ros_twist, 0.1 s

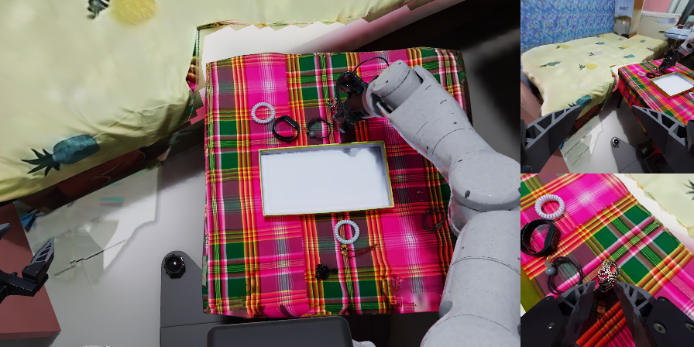R 544 -215 19, 27 31 -91, 76 -65 0, 33. L 256 403 261, 75 -33 -57, -38 -92 3, 79. Camera 86 14 1169, 27 -2 -96, -8 -100 0

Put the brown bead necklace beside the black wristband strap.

right_twist: {linear: {x: -0.009, y: 0.002, z: 0.051}, angular: {x: 0.00, y: 0.00, z: 0.00}}
right_gripper: {position: 0.033}
left_twist: {linear: {x: 0.000, y: 0.000, z: 0.000}, angular: {x: 0.00, y: 0.00, z: 0.00}}
left_gripper: {position: 0.079}
